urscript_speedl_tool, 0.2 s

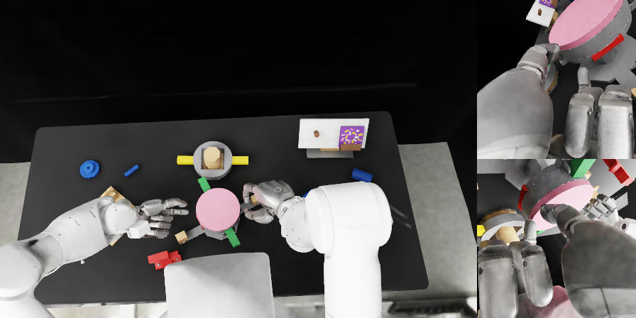R 5 1105 357, -50 87 1, -3 0 -100, 13, tips -51 -81 194, -48 -101 193, -30 -76 98, -10 -80 91, 9 -86 81. L -170 1128 355, 99 3 14, -1 99 -16, 36, tips -47 74 194, -47 118 194, -25 80 97, -5 82 92, 13 87 82. Camera 1240, -1 91 41, 100 2 0

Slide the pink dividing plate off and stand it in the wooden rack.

speedl(in_tool([0.014, 0.000, 0.033, 0.02, -0.01, 0.00]), a=5) # right
rq_move(215) # right
set_thumb([0.000, 0.000, 0.000]) # right
set_index([0.000, 0.000, 0.000]) # right
set_middle([0.000, 0.000, 0.000]) # right
set_ring([0.000, 0.000, 0.000]) # right
set_little([0.000, 0.000, 0.000]) # right
speedl(in_tool([-0.003, 0.002, 0.013, 0.00, 0.00, 0.00]), a=5) # left
rq_move(157) # left
set_thumb([0.000, 0.000, 0.000]) # left
set_index([0.000, 0.000, 0.000]) # left
set_middle([0.000, 0.000, 0.000]) # left
set_ring([0.000, 0.000, 0.000]) # left
set_little([0.000, 0.000, 0.000]) # left
